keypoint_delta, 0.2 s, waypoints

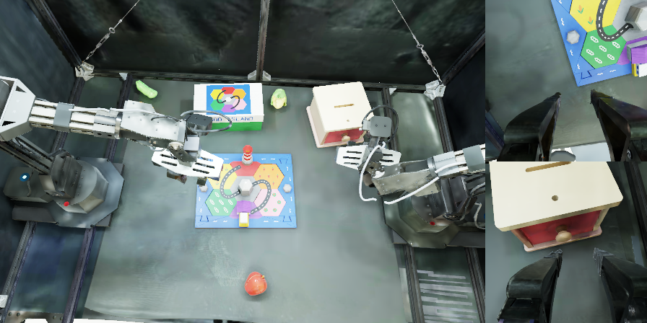R 326 788 406, 8 64 76, 100 -1 -10, 33. L -114 734 277, 0 100 -1, 97 0 -24, 31. Camera 890, 1 91 41, 100 -1 0

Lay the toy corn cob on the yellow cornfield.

R506467493478505491487497508 L500500500504500498496500501
